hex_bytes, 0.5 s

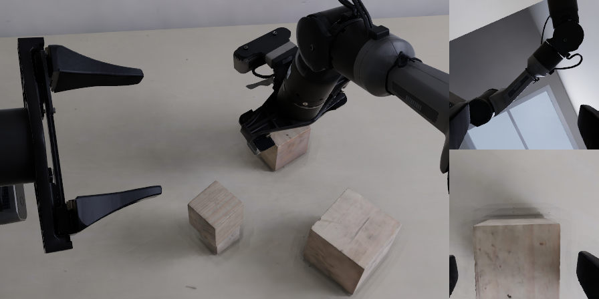R 83 628 494, -14 97 20, 82 0 57, 96. L -74 366 280, 92 24 31, -18 -45 88, 90. Camera 686, 0 81 59, 100 0 0

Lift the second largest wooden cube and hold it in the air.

8048018938008008000A580080080080080080019A
